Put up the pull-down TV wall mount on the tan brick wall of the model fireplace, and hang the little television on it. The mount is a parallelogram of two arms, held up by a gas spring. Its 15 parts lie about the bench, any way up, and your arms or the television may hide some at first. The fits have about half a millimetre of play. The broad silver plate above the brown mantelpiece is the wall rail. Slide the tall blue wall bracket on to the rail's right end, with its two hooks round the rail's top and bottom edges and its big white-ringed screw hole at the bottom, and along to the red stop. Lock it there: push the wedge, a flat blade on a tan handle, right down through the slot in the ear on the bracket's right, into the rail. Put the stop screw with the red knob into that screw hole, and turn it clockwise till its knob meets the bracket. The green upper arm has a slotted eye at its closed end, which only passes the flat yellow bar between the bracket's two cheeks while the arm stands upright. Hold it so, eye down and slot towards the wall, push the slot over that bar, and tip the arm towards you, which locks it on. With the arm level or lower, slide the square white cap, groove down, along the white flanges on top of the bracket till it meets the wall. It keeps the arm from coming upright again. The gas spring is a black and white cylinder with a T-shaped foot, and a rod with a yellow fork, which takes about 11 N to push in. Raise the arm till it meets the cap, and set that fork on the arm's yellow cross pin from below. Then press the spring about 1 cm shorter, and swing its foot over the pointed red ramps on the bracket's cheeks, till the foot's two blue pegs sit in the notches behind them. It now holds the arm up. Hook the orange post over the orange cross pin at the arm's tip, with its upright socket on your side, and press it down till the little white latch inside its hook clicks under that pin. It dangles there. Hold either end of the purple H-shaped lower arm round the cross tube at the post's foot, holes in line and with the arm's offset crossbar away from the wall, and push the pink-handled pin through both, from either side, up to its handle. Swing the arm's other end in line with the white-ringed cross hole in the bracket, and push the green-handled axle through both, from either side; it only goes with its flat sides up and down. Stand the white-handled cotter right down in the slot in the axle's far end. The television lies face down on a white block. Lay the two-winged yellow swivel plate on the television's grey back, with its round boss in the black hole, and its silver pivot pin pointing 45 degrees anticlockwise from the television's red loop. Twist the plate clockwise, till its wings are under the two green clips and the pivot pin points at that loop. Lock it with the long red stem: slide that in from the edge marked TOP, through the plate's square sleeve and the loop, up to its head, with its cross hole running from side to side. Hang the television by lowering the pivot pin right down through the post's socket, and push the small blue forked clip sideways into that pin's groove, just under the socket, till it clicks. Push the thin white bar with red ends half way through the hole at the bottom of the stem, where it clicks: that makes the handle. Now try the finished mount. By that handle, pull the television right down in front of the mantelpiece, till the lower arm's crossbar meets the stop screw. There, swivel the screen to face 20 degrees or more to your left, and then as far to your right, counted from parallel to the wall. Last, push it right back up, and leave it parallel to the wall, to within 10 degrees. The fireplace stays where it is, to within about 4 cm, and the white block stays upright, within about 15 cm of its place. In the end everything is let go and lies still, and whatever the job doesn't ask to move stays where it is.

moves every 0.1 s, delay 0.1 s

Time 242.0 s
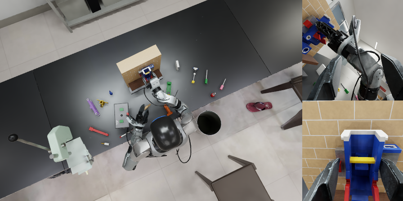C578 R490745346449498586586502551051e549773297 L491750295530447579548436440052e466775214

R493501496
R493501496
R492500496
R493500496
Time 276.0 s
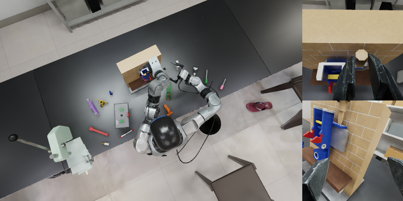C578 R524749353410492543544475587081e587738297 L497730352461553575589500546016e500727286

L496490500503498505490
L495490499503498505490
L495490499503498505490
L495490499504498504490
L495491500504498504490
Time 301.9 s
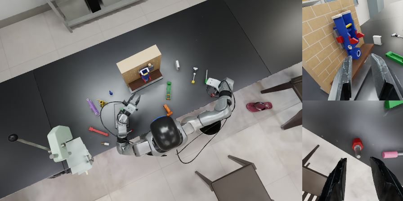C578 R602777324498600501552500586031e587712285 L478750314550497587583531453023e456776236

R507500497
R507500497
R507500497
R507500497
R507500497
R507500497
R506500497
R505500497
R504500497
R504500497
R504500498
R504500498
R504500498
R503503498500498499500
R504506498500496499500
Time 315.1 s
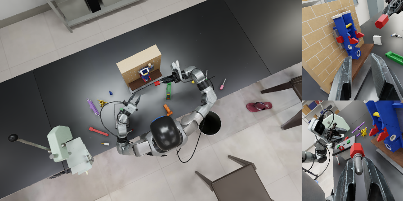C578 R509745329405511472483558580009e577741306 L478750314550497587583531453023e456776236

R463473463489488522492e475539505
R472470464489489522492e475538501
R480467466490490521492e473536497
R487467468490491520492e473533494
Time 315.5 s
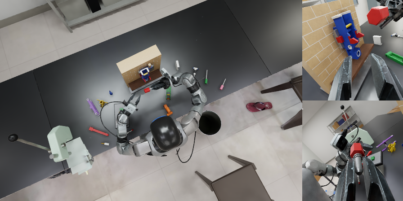C578 R498738319409485462461562568009e570754307 L478750314550497587583531453023e456776236

R493470472491493519492e473531491
R498472475492494518492e474527489
R502475479493495516492e475523488
R504478482495496514492e478519488
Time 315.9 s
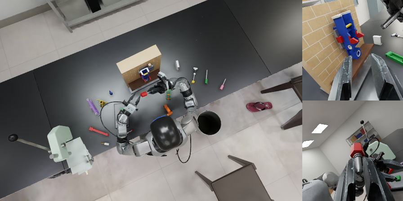C578 R495729311417460460444560557009e560765303 L478750314550497587583531453023e456776236

R505482484496497512492e480516488
R505486486497498510492e484512489
R504489488498498507492e487509491
R503492489500497505492e491505495
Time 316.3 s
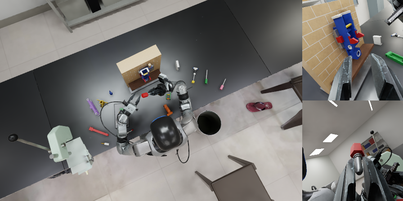C578 R497724309424445464435556552009e554771299 L478750314550497587583531453023e456776236

R501495490501497503492e495502498
R500497490502497502492
R499497490502497501492
R499496490502497501492
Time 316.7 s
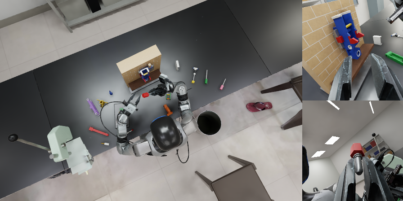C578 R497723309425444465435556551009e553772298 L478750314550497587583531453023e456776236

R499496490502497501492
R499497490502496502492
R499497491502497502492
R499497491502497501492
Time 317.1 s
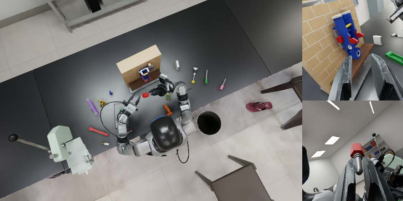C578 R498723308425444465434555551009e553772298 L478750314550497587583531453023e456776236

R498498492502497501492
R498498491502497501492
R498498491502497501492
R498498491502497501492
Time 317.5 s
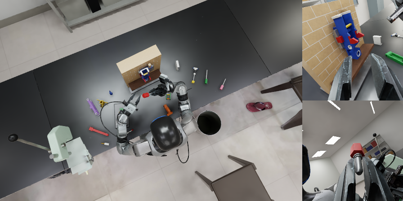C578 R498723308426443464434555551009e553772298 L478750314550497587583531453023e456776236

R498498491502497500492
R498498491502497500492
R498498491502497501492
R499497491502497501492
R499497491502497501492
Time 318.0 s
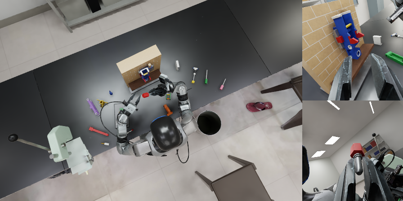C578 R498723308425444465434556551009e553772298 L478750314550497587583531453023e456776236

R498498491502497501492
R499497491502497501492
R499497491502497501492
R499497491502497501492
R499497491502497501492
R499497491502497501492
R499498492502497501492
R498499494501497501492
R499499496
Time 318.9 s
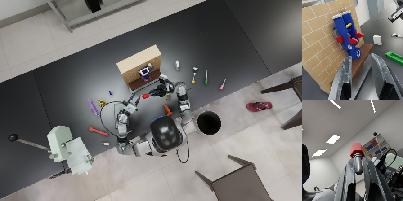C578 R498723307426444463433555551009e552772298 L478750314550497587583531453023e456776236

R499500498
R499500498
R499500498
R499508498 L497496493500504497500
R499516498 L494493485500508495500
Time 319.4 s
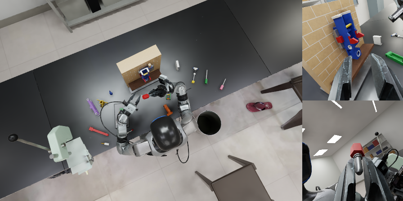C578 R498723306427443462432554550009e552772298 L478750314551497586582531453023e456776236

R498528499501500499492 L493487476500513489500
R497534499 L494482470501516485500
R497535499 L497478469501518480500
R497533499502500499492 L500477470502519478500
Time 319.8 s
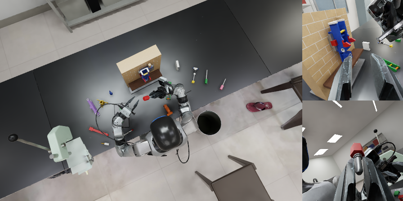C578 R498732306427443462432554550009e554775294 L477747306562490578578521440023e456776233

R498527499 L505481477501517477514
R498523498 L509486482501515477514
R499516499 L512493489500512480508
R499511499 L514497493500510482500
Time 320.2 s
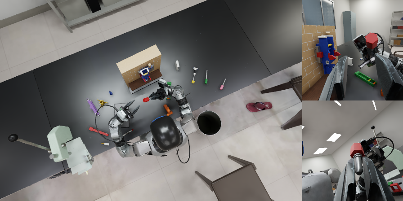C578 R498740306427444462432554550009e556776291 L478741299570471565569503427036e459777232

R499506499 L515503497499508486500
R499504499 L514505499499506488500
R499503499 L511505500500504492500
R499502499 L509504501500503495500
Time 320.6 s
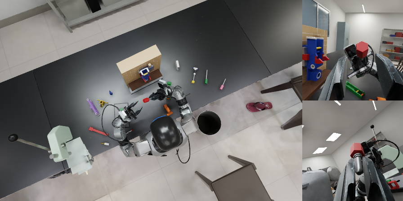C578 R497742306427444461432554550009e556776291 L483742298569458559561491422036e464781232

L506503501
L504502500
L502501499
hold
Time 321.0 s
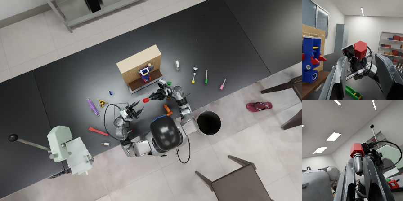C578 R497742306427444461432554550009e556776291 L484743299569457559561490421036e466782232

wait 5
L504499502499501499500
L507498504499502498500
L508498505498502498500
L507497504498502498500
L507497504
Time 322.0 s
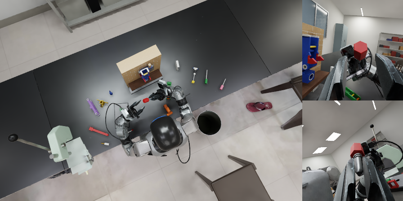C578 R497742306427444461432554550009e556777291 L487743300569457558559487420036e466782234

L506496504
L506497504
L505497504500501499500
L505497504
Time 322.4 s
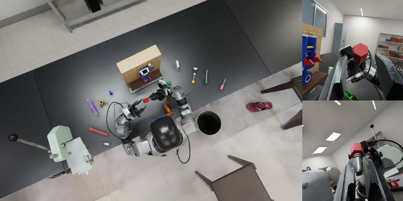C578 R497742306427444461432554550009e556777291 L488742301569457558558486420036e466782235

L504498503
L504498503
L504497503
L505496504
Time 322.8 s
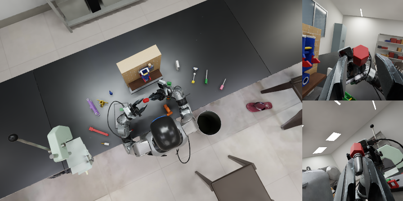C578 R497742306427444461432554550009e556777291 L490741302569456558558485420036e467782236

L504497504
L505497504
L503498503
L504498503
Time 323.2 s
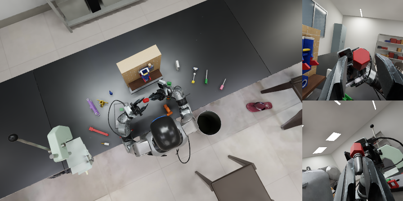C578 R497742306427444461432554550009e556777291 L491740303569456558557485420036e467782238

L504498504
L503498503
L501499502500499500473
L501500501500499500473
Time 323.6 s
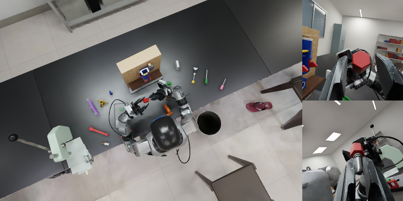C578 R497742306427444461432554550009e556777291 L492740304569456557557485419031e467782239

L501500501500499500485
L501500501500500501490
L501500501500500501490
L501500501500500501490
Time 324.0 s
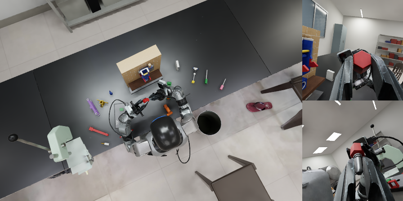C578 R497742306427444461432554550009e556777290 L492739304569456558558485420021e467783239

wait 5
R501500500
R501500499500500500514
R501500499500500500512
R501500499500500500509
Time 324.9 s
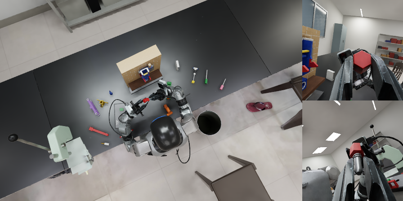C578 R497743306426444462433554551015e556777290 L492739304569456557558485420021e467782239

R501499499
hold
R501499499
R501498499
R501498499
R501498499
R501498499
R501498499
R501499499
R501498499
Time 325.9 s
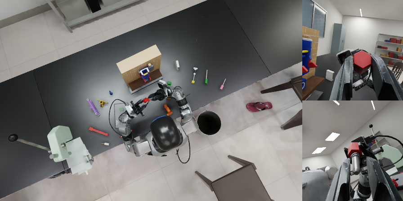C578 R497743306426445462433554551020e556777290 L492740304569457558558485420021e467782239

R501499500
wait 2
R505499507 L498501499502501504490
R509498514 L497503499504501509490
R513499521501502499500 L497506501507501517490
